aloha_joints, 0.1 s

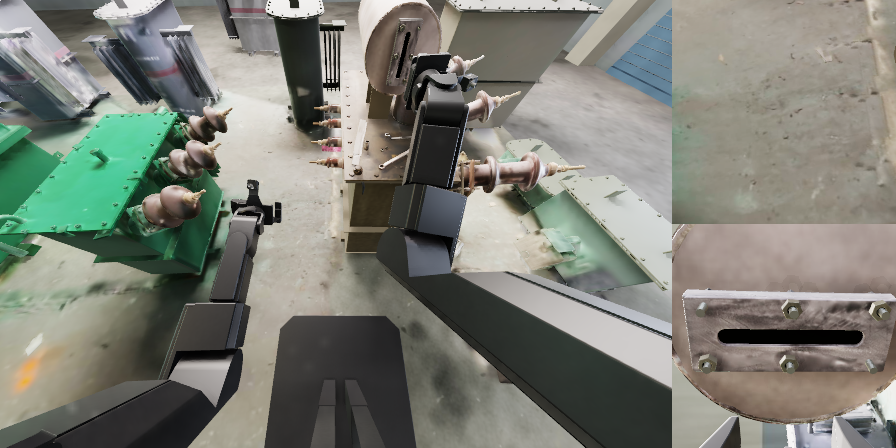R joints -42 -13 -11 -85 -65 -36 16, 784 -171 289, 100 2 -6, -6 -4 -100, 35. L joints 5 -8 0 85 -1 1 -34, 601 278 -26, 83 12 -55, 3 -99 -16, 99. Torso joints 40. Base. Camera 219 26 497, 51 0 -86, 0 -100 1
[0.086, -0.145, 0.006, 1.492, -0.019, 0.014, -0.598, 0.99, -0.728, -0.235, -0.200, -1.489, -1.132, -0.636, 0.271, 0.35, 0.040, 0.000, 0.000, 0.000]

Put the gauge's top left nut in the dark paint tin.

[0.086, -0.145, 0.006, 1.492, -0.019, 0.014, -0.598, 0.99, -0.734, -0.234, -0.173, -1.475, -1.192, -0.640, 0.210, 0.35, 0.040, 0.000, 0.000, 0.000]
